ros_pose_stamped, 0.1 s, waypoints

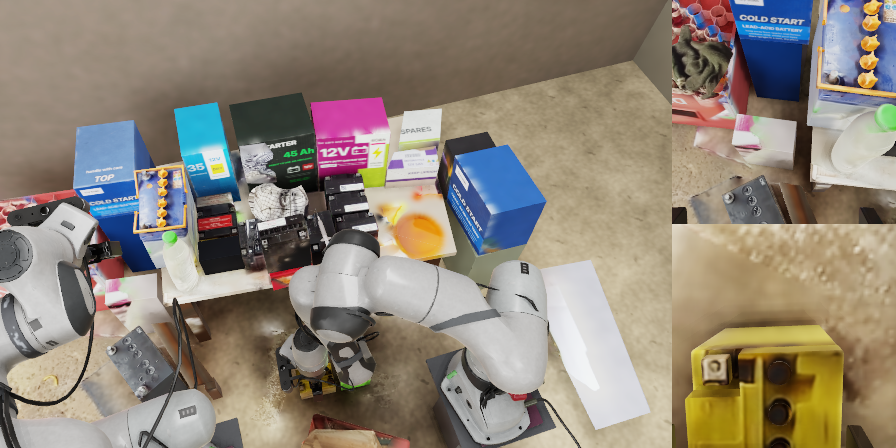R 190 14 63, -1 -1 -100, 100 -9 -1, 88. L 352 399 741, 48 0 -87, 0 -100 0, 88. Camera -267 81 1669, 51 -15 -85, -29 -96 0
right_pose: {position: {x: 0.1905, y: 0.0139, z: 0.0629}, orientation: {x: 0.739, y: 0.674, z: -0.006, w: 0.001}}
right_gripper: {position: 0.0884}
left_pose: {position: {x: 0.3522, y: 0.3991, z: 0.7406}, orientation: {x: -0.968, y: 0.000, z: -0.250, w: 0.000}}
left_gripper: {position: 0.0884}

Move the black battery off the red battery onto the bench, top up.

right_pose: {position: {x: 0.1928, y: 0.0187, z: 0.1407}, orientation: {x: 0.736, y: 0.677, z: -0.001, w: -0.001}}
